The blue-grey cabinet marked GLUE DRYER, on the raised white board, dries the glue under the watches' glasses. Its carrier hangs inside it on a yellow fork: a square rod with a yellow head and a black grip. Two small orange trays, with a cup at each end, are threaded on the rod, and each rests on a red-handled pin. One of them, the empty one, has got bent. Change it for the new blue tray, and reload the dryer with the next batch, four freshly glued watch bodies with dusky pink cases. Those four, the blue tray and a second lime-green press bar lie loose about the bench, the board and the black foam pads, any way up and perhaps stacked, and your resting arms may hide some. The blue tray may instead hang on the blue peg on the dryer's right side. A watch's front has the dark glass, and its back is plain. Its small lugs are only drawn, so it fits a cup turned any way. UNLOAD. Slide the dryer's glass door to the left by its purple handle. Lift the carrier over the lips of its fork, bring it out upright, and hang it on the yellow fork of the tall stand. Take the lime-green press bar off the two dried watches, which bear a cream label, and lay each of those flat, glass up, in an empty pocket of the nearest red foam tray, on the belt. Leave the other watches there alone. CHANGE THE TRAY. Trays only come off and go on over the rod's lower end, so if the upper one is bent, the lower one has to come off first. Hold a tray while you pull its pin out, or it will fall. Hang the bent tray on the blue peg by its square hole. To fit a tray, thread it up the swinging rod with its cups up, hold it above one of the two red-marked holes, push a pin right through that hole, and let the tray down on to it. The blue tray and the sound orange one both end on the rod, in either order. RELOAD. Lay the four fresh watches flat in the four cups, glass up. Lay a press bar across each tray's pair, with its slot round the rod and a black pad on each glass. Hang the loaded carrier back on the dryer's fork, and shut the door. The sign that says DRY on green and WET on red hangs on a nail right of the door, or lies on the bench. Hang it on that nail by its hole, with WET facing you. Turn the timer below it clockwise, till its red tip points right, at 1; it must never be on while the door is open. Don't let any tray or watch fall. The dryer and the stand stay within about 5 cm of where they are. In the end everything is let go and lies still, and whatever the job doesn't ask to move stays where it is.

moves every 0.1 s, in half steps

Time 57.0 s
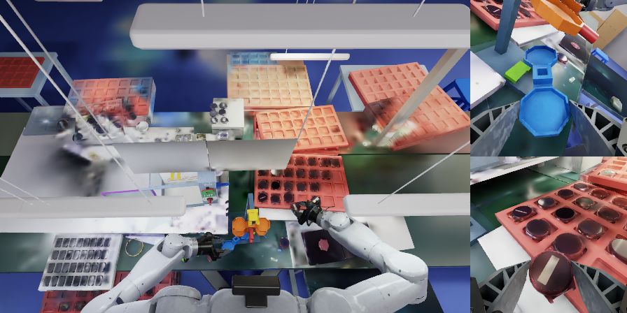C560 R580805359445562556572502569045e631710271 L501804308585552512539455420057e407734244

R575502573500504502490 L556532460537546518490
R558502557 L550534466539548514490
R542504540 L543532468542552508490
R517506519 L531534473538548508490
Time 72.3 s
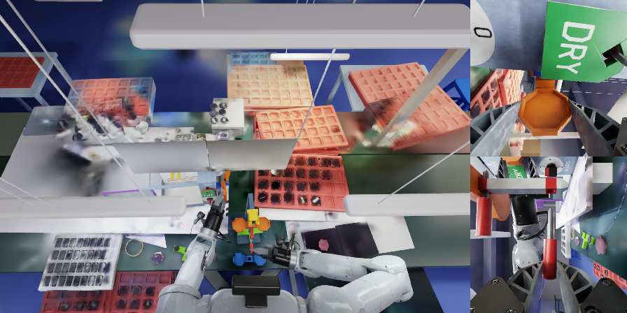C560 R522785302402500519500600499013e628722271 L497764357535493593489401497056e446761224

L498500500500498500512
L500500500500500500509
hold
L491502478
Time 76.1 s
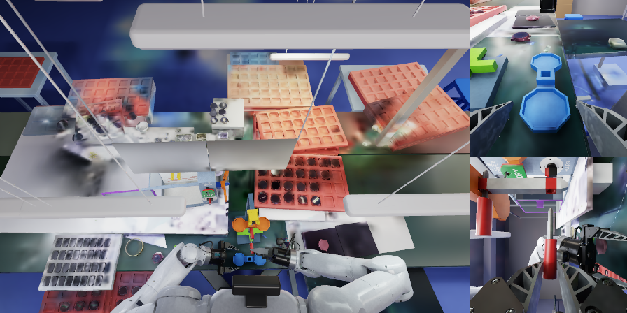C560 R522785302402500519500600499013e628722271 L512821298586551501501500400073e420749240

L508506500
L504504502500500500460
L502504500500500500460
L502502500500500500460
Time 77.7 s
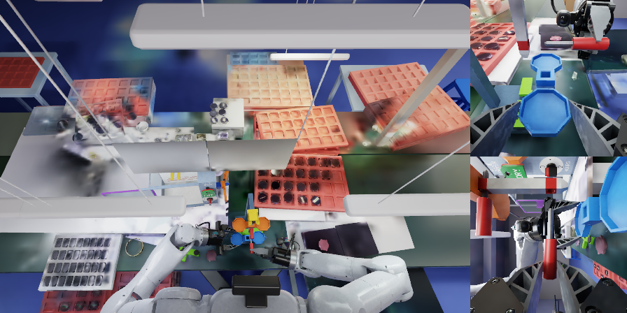C560 R522785302402500519500600499013e628722271 L510798316585552507509500400056e416746247

L512474551500500496490
L507486524
L504494510
hold
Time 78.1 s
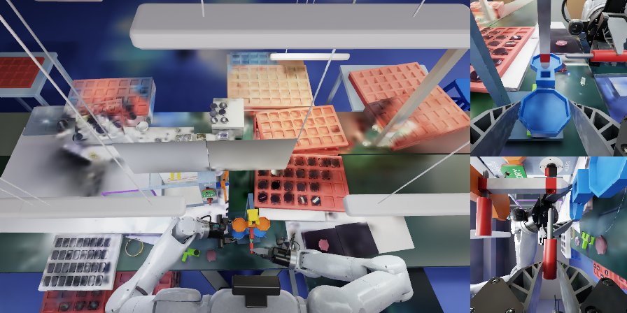C560 R522785302402500519500600499013e628722271 L512795323586551508509500400056e418748252

hold
hold
L504496498
L506494500
L506486500
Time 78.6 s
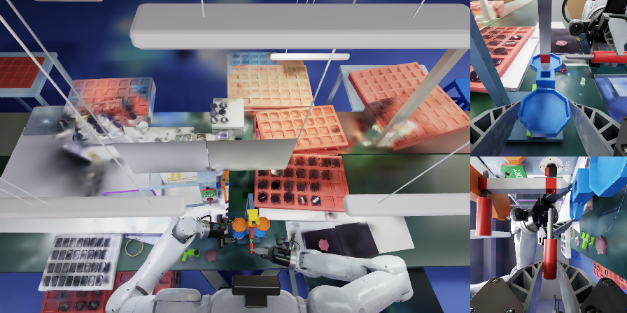C560 R522785302402500519500600499013e628722271 L512795322586551507509499400056e418748252

L504480500
L500478500
L498478502
L498484502
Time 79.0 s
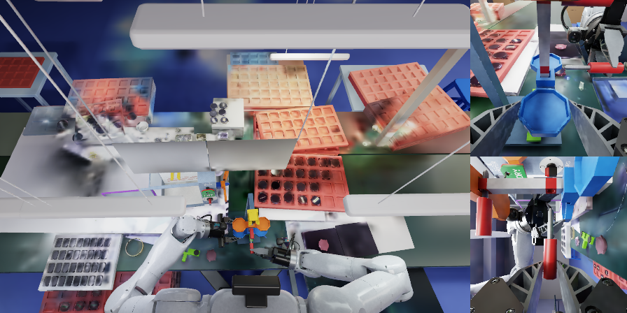C560 R522785302402500519500600499013e628722271 L513791322586550507509499400056e418748252

L500490502
L500494500
L500494500
L498496500
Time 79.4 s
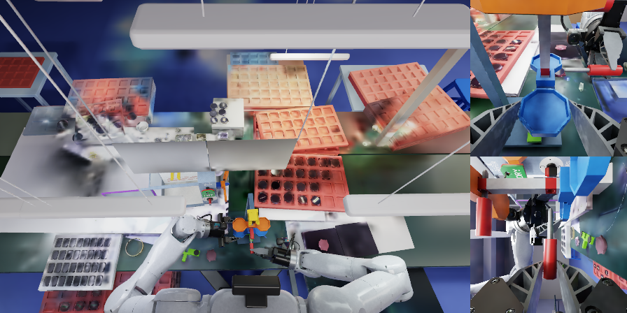C560 R522785302402500519500600499013e628722271 L513790322586550507509499400056e418748252

hold
hold
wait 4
L500486500
L500470500
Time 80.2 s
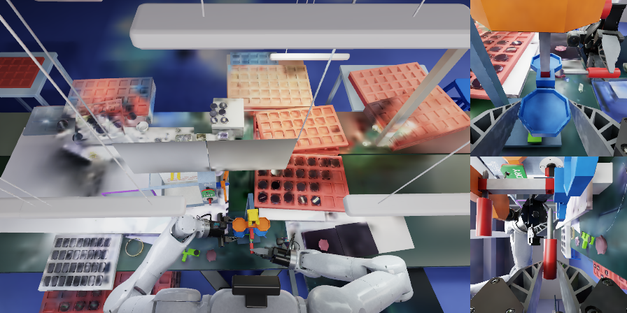C560 R522785302402500519500600499013e628722271 L513788322586550507509499400056e417747252

L500468502
L500472502
L500476502
L500480502
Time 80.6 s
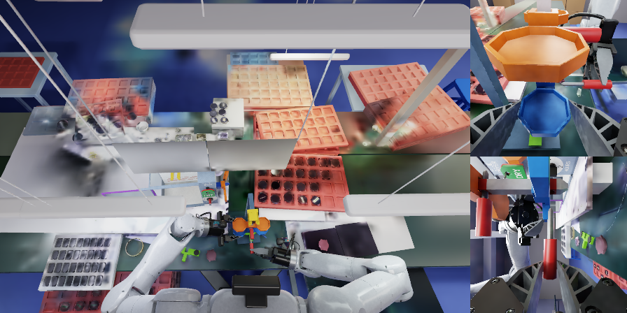C560 R522785302402500519500600499013e628722271 L513784322586550507509499400056e416746253

L500488502
L500492502
L498494502
L498496502
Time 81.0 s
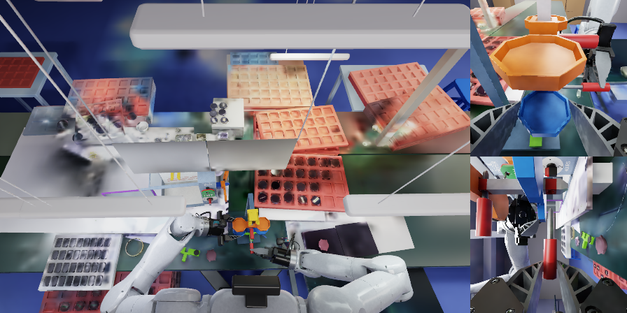C560 R522785302402500519500600499013e628722271 L512782322586550507509499400056e415745253

L500500502
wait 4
R500500504
R500500508
R500500508
R500498510
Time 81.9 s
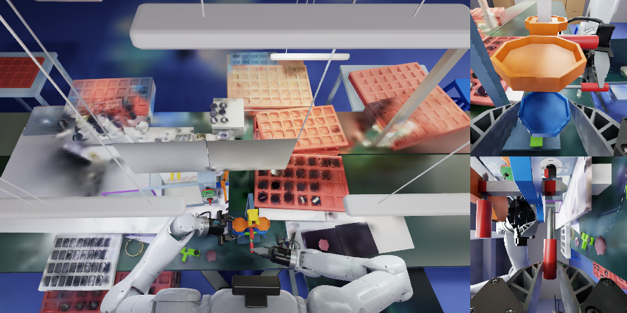C560 R522785302402501519500600499013e627722271 L512782323586550507509500400056e415745253

R499498512
R497500512
R498500510
R498498510
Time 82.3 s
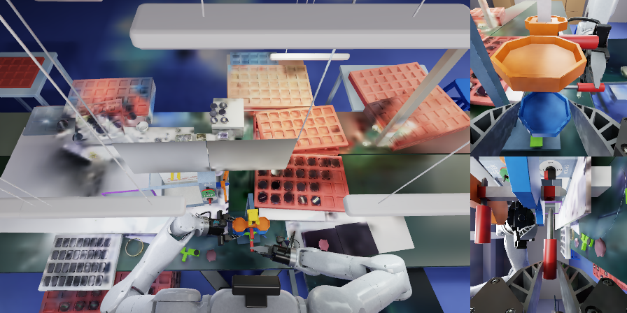C560 R522785304402501519500600499014e627723272 L512782323586550507509500400056e415745253

R497498512
R497498512
R497498512
R497498512
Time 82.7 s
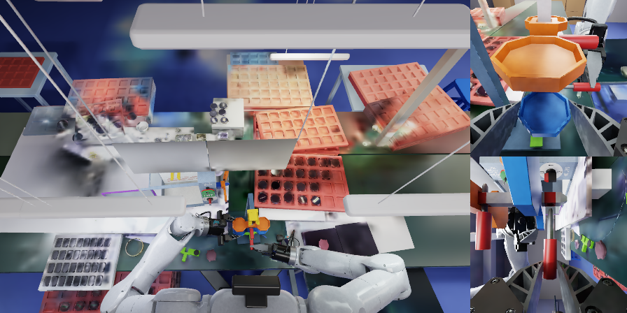C560 R522785305402500519500600499014e627723272 L512782323586550507509500400056e415745253

R497498512
R497500512
R497500512
R497498512
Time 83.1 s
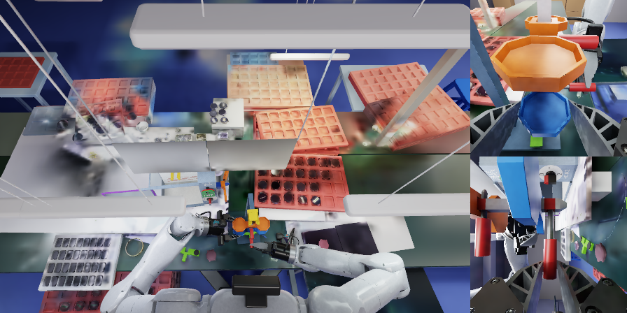C560 R522785307402500519500600499014e626723273 L512782323586550507509500400056e415745253

R497498512
R497500512
R497500512
R497498512
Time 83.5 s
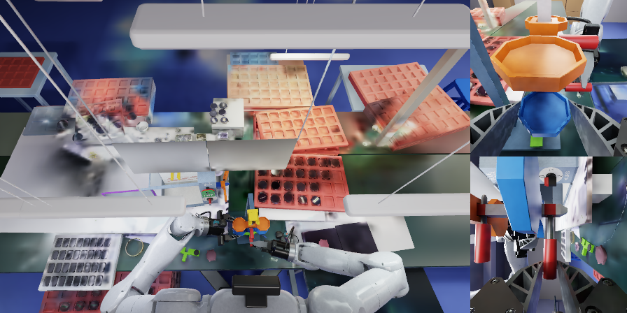C560 R522785309402500519500600499014e626723274 L512782323586550507509500400056e415745253

R499498512
R499500512
R497500512
R497498512
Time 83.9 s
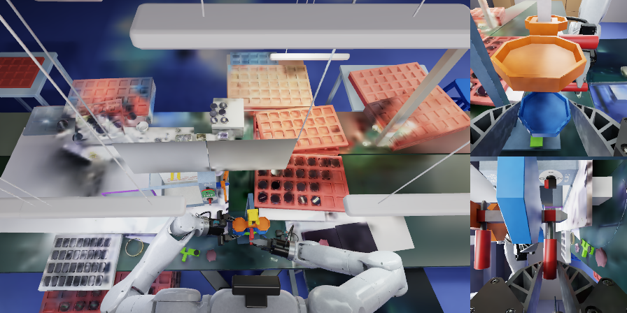C560 R522785311402500519500600499014e626723274 L512782323586550507509500400056e415745253

R497498512
R498500510
R498500510
R500498510
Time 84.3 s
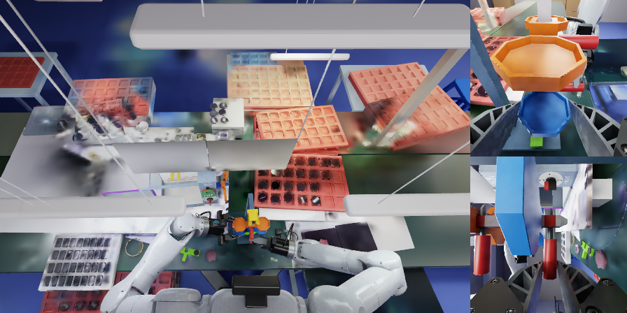C560 R521785312402500519500600499014e625724275 L512782323586550507509500400056e415745253

R500498508
R498498504
R498500504
hold
hold
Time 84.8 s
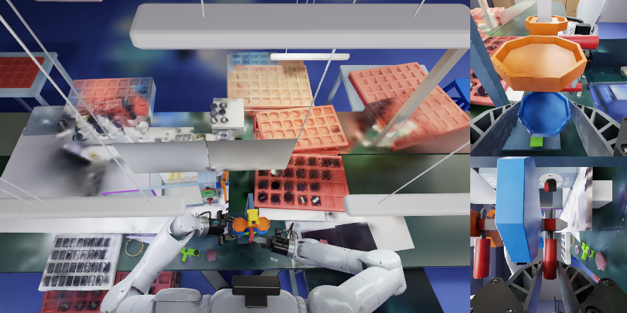C560 R521785313402500519500600499014e625724275 L512782323586550507509500400056e415745253

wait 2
R500500500500500500516 L500502500
R500500500500500500516 L500506500
R500500500500500500512 L500506500
L500504500
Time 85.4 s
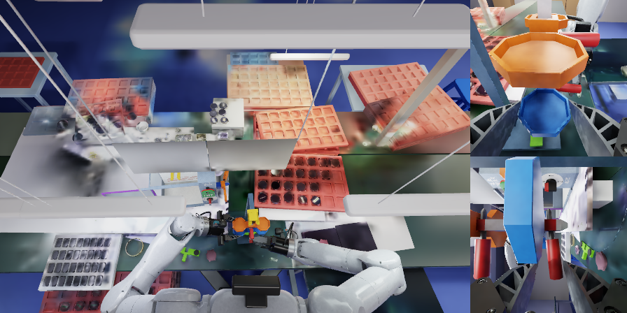C560 R521785313402500519500600499028e625724275 L512782323586550507508500400056e416745253

L500504500498500500515
L500502500498500500515
L500500502500500500512
hold
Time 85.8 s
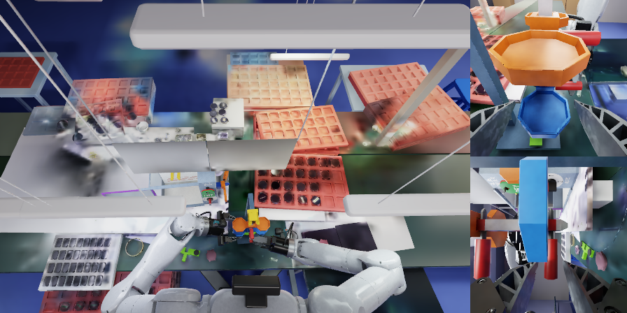C560 R521785313402500519500600499028e625723275 L512783323586550507509499400069e416745253

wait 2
R536500494 L480512497
R571500487 L462524496
R590526494531494487533 L450532496498496502492
R588546502559484477533 L452528494498494502492
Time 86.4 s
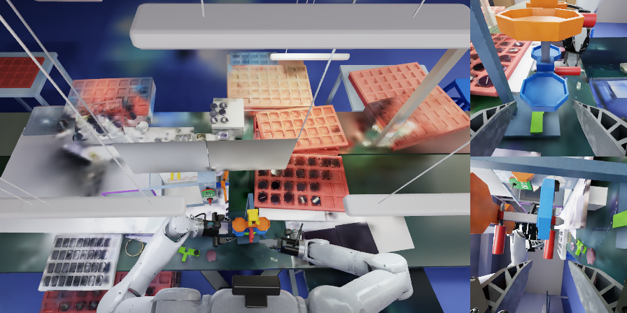C560 R534787311401502514504599515049e627721272 L506786322586550508509499400064e413742249

R584552512569480473519 L435528483500482502495
R577552514571478475500 L417528474502470500500
R573552513573478475500 L396536455500464500500
R571550513573478475500 L384540451498458500500
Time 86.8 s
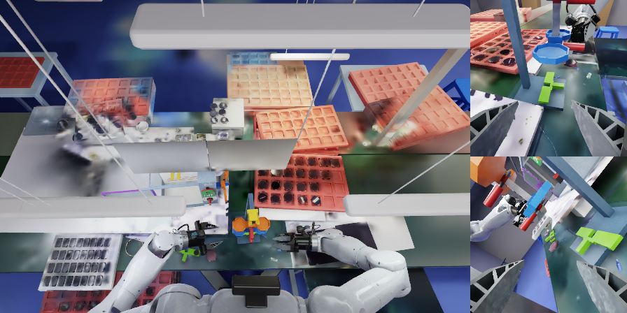C560 R550798312401516502514574566060e627721274 L488791318583547529532502405062e407731234

R571548513571478475500 L378546444496456500500
R573550513571478475500 L380544445496458500500e521456389
R573550513573478475500 L378544446498456500500e539476392
R573548513573478475500 L376540452500452498500
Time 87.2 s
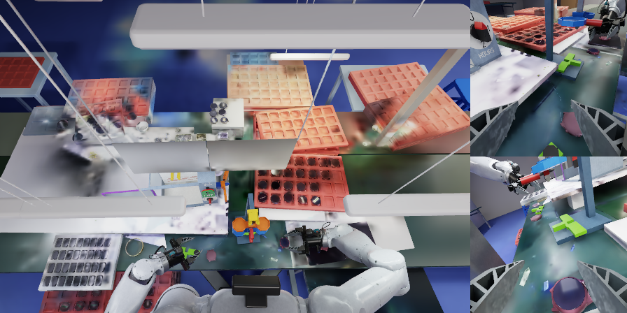C560 R565808315406534499508525596060e626721275 L464799309571546554560502420062e410722213

R560538511557484481500 L374542452498452498500
R548528506541488486500 L376540454498452498500
R526516499520494493500 L376538454500452498500
R510506496 L376538454500454498500
